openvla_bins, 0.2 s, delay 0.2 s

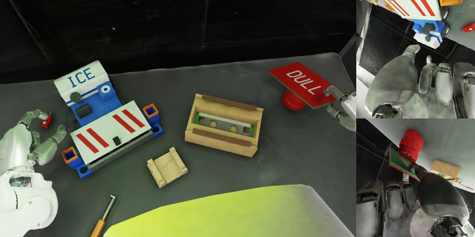R 399 -58 766, -31 -36 88, 22 87 44, 9, tips -42 -85 195, -40 -99 193, -25 -78 96, -5 -80 91, 14 -87 81. L -304 14 683, 27 -38 88, -86 -51 4, 37, tips -49 72 197, -47 117 197, -26 76 99, -5 79 94, 13 84 83. Camera 784, 0 -44 -90

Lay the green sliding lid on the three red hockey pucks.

128 129 130 130 128 129 52 127 129 129 128 128 128 128 128 128 128 128 128 128 128 128 128 128 128 128 128 128 106 128 128 128 128 128 128 128 128 128 128 128 128 128 128 128
